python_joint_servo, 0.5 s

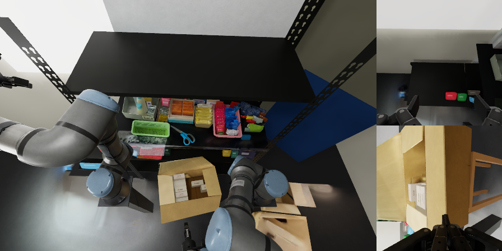R joints 59 -139 -113 -62 60 243, -162 8 -166, 78 12 -62, -61 -10 -79, 0. L joints -17 -81 -91 -89 63 71, 377 765 414, 48 0 -88, 0 -100 0, 88. Camera -174 17 1015, 51 -2 -86, 0 -100 2
right.servo_j([1.034, -2.421, -1.979, -1.089, 1.042, 4.237])
right.gripper.move(0.000)
left.servo_j([-0.294, -1.412, -1.595, -1.552, 1.094, 1.237])
left.gripper.move(0.088)

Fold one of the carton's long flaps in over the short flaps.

right.servo_j([1.023, -2.500, -1.970, -1.014, 1.036, 4.227])
